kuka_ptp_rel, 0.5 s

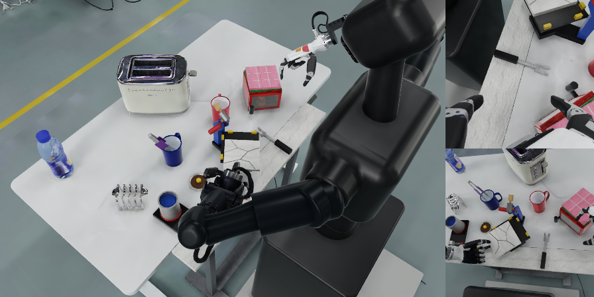R joints 24 -74 45 98 -70 19 9, 343 -278 200, -17 62 -77, 96 27 0, 74, tips -15 84 204, -18 180 213, -23 117 143, -43 121 142, -62 127 142. L joints -61 43 11 -109 -62 30 1, 300 87 95, 48 -87 -11, -5 10 -99, 32, tips 1 119 183, 6 177 185, 14 135 130, 34 139 128, 53 146 128. Camera -84 644 1135, 37 -46 -81, -78 -63 0

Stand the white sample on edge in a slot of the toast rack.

R: PTP_REL {A1 -0.04, A2 -0.06, A3 0.02, A4 0.07, A5 0.07, A6 -0.04, A7 0.00}
R: GRIP(71.9)
L: PTP_REL {A1 -0.21, A2 -4.81, A3 0.79, A4 -1.67, A5 -11.16, A6 0.81, A7 -13.64}
L: GRIP(38.0)
